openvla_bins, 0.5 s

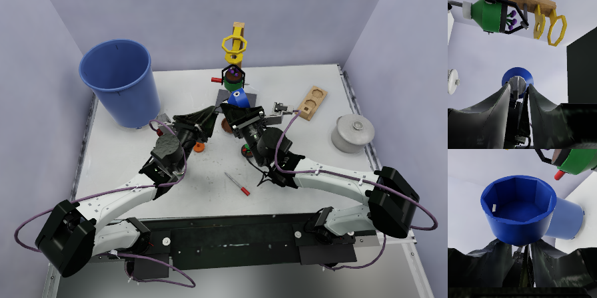R 8 -117 779, -39 -86 33, 20 27 94, 31. L -34 -108 784, 39 -85 36, -28 -48 -83, 23. Camera 957, 0 -47 -88

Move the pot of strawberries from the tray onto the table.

128 128 128 128 128 128 0 121 143 121 128 128 128 71
